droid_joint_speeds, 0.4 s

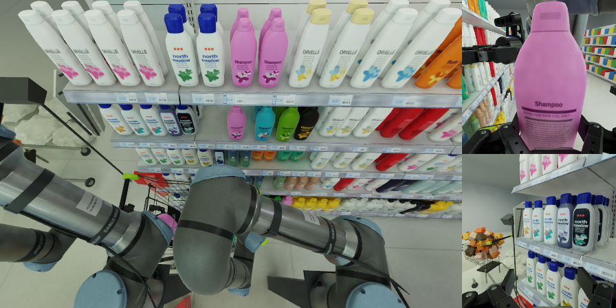R joints -10 -156 -128 103 58 0, 364 160 57, 68 74 -1, 74 -68 0, 88. L joints -22 -124 -142 -83 75 -183, 198 257 -20, -13 -97 -19, -99 13 0, 75. Camera 68 2 755, 52 4 -85, 4 -100 -2

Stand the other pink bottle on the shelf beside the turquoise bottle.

[0.13, -0.20, -0.06, 0.24, 0.72, -0.02, 0.00, 0.00, 0.00, 0.00, 0.00, 0.00, 0.00, 0.59]
